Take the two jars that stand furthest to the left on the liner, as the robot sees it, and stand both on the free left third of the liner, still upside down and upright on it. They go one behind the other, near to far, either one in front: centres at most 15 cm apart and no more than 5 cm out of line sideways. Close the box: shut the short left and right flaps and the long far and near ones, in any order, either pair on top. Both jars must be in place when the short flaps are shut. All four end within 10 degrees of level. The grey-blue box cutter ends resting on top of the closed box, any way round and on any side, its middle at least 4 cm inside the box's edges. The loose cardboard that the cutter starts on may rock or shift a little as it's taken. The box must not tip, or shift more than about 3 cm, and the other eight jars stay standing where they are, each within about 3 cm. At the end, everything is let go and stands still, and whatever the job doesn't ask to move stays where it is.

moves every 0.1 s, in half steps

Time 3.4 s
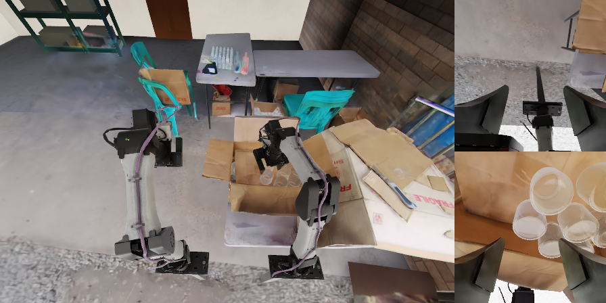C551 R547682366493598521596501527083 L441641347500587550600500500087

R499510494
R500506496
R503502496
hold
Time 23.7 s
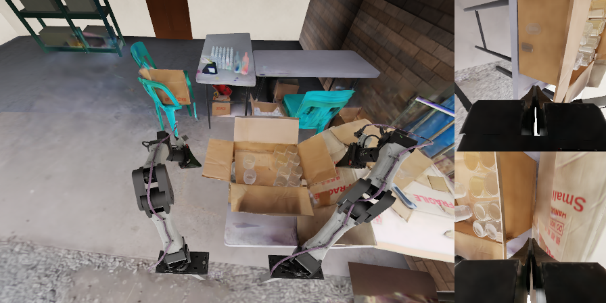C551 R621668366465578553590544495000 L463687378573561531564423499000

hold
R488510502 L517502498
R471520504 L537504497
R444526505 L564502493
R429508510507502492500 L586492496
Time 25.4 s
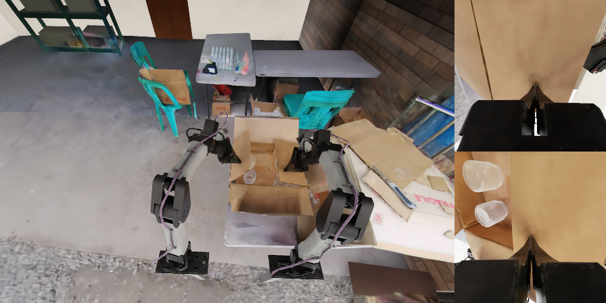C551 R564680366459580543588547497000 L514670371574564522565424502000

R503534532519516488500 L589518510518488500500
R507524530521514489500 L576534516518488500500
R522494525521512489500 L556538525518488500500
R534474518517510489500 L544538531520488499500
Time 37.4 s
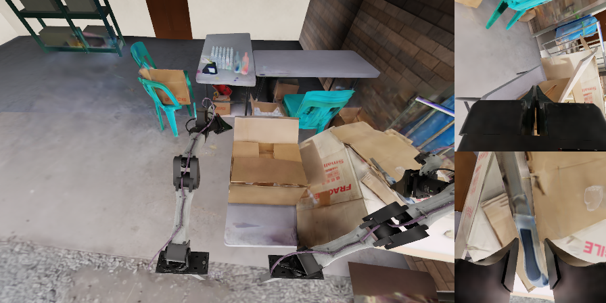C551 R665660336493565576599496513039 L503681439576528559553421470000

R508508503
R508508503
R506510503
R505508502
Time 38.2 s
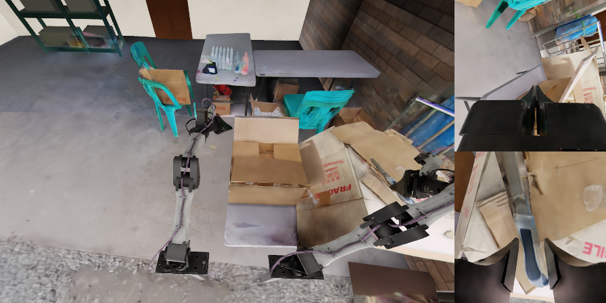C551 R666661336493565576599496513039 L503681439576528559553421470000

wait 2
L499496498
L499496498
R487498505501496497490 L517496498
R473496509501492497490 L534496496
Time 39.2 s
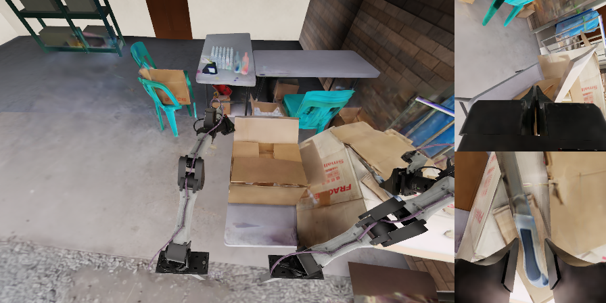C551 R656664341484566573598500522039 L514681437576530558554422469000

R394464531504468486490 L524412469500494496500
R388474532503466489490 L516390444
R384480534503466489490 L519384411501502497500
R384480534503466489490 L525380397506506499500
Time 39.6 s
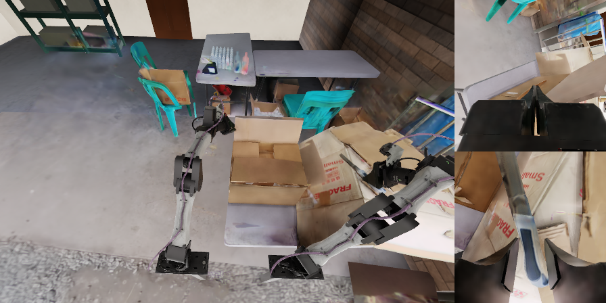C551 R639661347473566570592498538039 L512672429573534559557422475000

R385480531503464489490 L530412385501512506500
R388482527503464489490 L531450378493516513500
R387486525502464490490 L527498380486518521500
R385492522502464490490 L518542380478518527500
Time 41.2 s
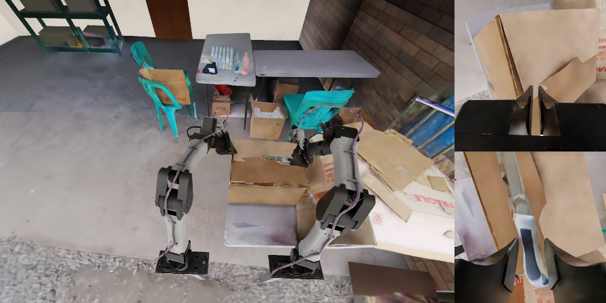C551 R567662368434568532536491593039 L507675390568561541573435477008

R446550497497488490490 L382412438500496522532
R455550496499494489490 L380426425499494528524
R461544495502500490490 L374446419495492534537
R466532495504502491490 L370456419494488539524
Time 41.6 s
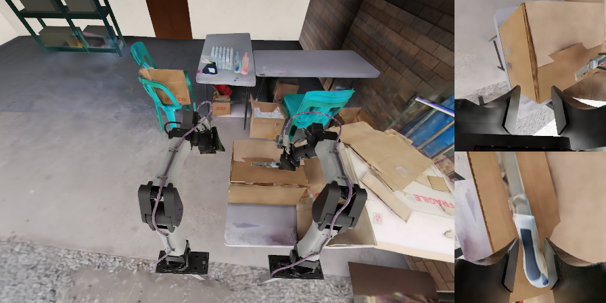C551 R555672368432570524528494596039 L486660380557568547582446479055

R478520496507504492490 L378464426493488538531
R483514498507504492490 L390468431492490536518
R495508496504506491490 L415476445492494527518
R503502494504506491490 L435484457491496523508
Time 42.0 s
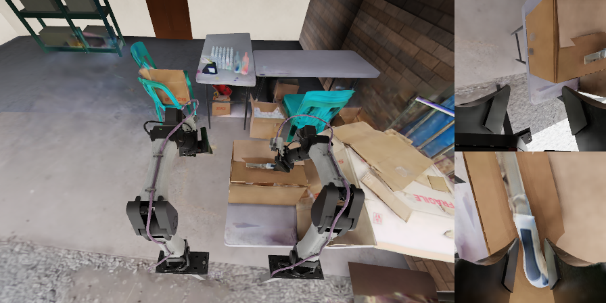C551 R551675369433570525528493596039 L470654371543576549590460484084

R509498491504504491490 L462494470491498514505
R510496488503504492490 L479496482495498507500
R509498486503504492490 L488494490
R509498486503502492490 L490492494
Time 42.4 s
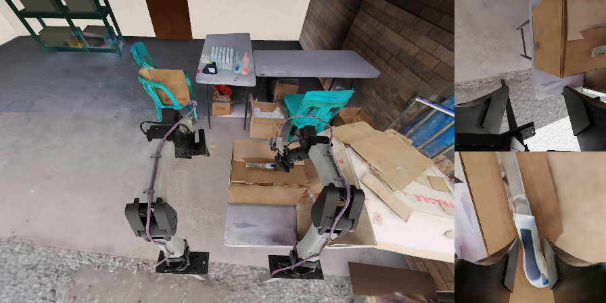C551 R552676369434570526529492595039 L467654369540579547592463485086

R508496489502502495490 L491492496
R506496495 L491494496
R503502496 L495494498
R503506496 L497494499
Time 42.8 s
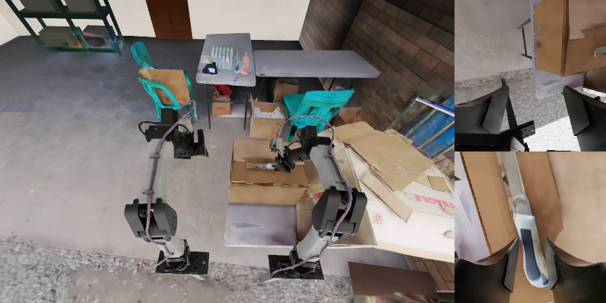C551 R552675368436571527529490595039 L466654368539579547592463486086

R501504497 L498494501
hold
hold
hold
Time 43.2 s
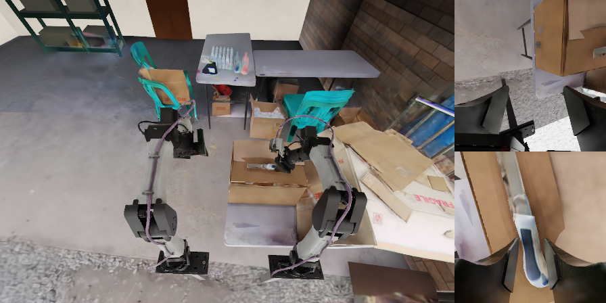C551 R552675368436572527530491595039 L466653368539579547592463486086

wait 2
R500506500
R500514500
R500518500498498501490
R501518502
R500518504
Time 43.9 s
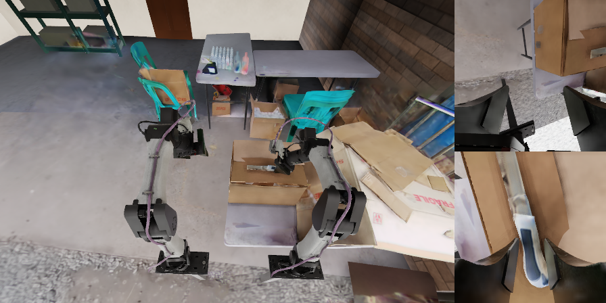C551 R552678367436572526530492595039 L466653368539579547592463486086

R500524504
R501518506
R500512504
R502510504499498498523
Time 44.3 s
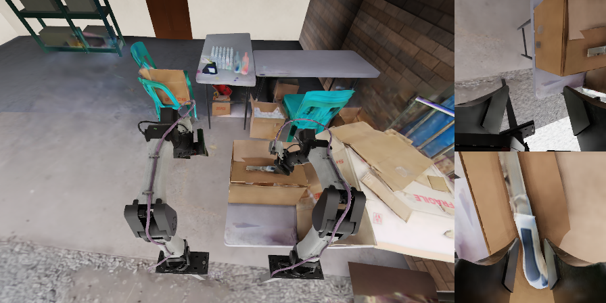C551 R552679367435572526529492595039 L466653368539579547592463486086

R502510504497498499523
R502510504497498499520
R502510504
R502510504
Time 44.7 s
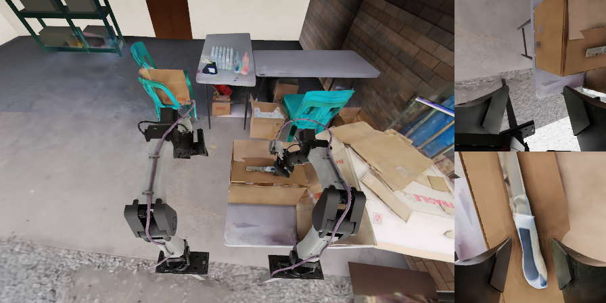C551 R552679368435572526529491595060 L466653368539579547592463486086

R502510504
R501510502
R506494499
R512474498
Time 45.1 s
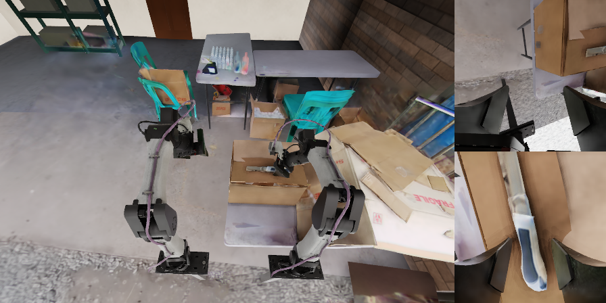C551 R552679368435572525528491596060 L466653368539579547592463486086

R521446493502502499500
R527432483502500499500
R551426460509502500509
R569420441515502499509
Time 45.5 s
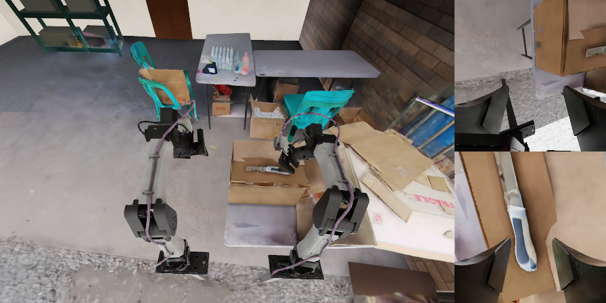C551 R558671368437572529529486595066 L466653368539579547592463486086

R581412421524500499515
R579396413535496498510
R563400417538492498512
R549412425536490499507
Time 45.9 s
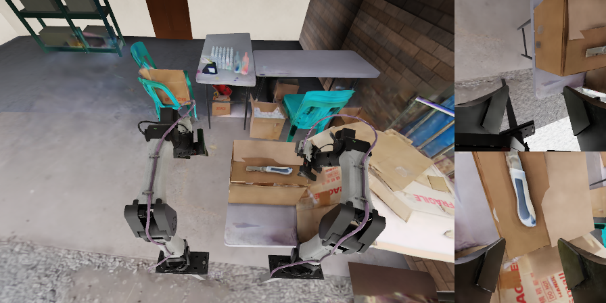C551 R575660358441570542530471591082 L466653368539579547592463486086

R527432443528490501507
R513444455521490505500
R494456467514490506500
R485464476510494506500
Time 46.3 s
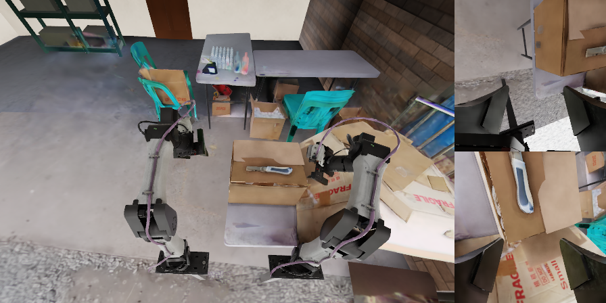C551 R580655354441567546527463589086 L466653368539579547592463486086

R479472482505496506500
R480474483505498506500
R482474482505498506500
R483474484505500506500
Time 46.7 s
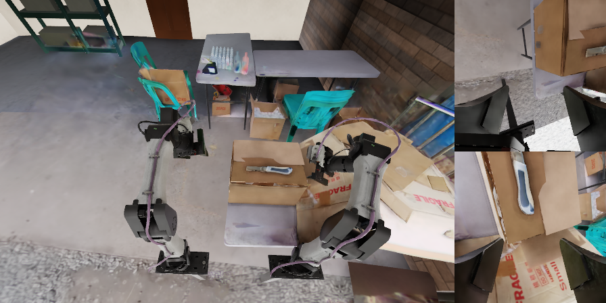C551 R580654353440566546526462589086 L466653368539579547592463486086

R485476485504500507500
R490482489
R495492496
hold
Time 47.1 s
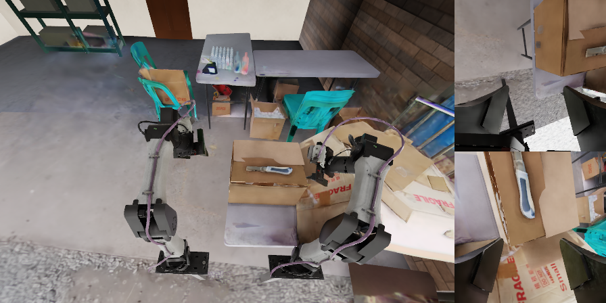C551 R578651352438563546527461588086 L466653368539579547592463486086

hold
hold
hold
hold
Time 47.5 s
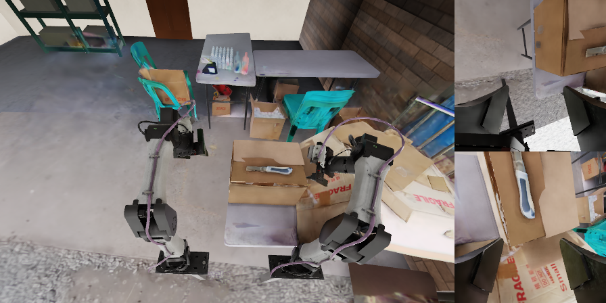C551 R578651352438563546527461588086 L466653368539579547592463486086

hold
hold
hold
hold
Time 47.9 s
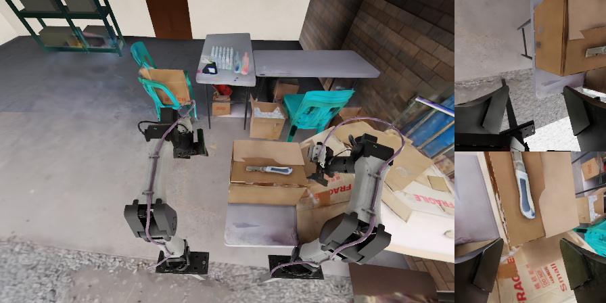C551 R578651352438563546527461588086 L466653368539579547592463486086

hold
hold
hold
hold
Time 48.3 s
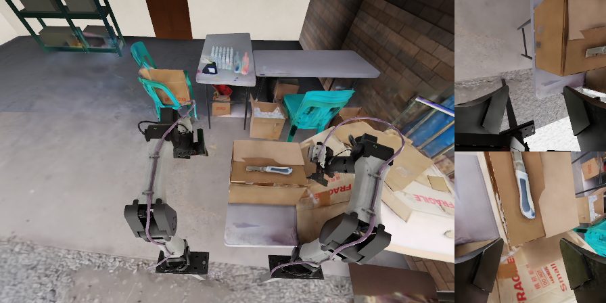C551 R578651352438563546527461588086 L466653368539579547592463486086

done
